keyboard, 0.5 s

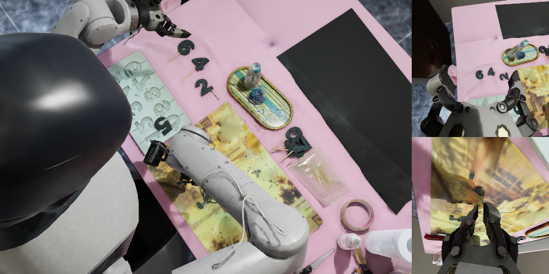R -38 1180 208, 0 100 1, 36 -1 93, 10. L -71 985 585, 73 57 38, 46 -1 -89, 121. Camera 1206, 0 97 25, 100 0 0

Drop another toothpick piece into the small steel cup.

R> f11 x10
